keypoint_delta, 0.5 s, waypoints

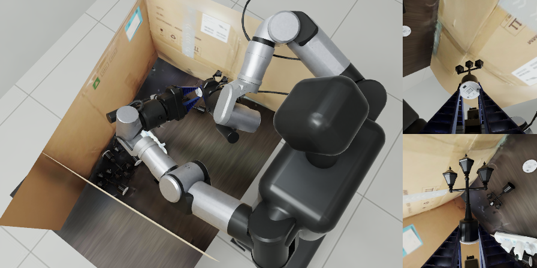R 7 1087 496, -26 72 64, 20 69 -69, 32. L -17 1082 485, 73 36 58, -18 -72 67, 35. Camera 1344, 0 96 30, 100 0 0

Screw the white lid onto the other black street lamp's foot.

R500500499504523476491478521 L500501501497488512503514487
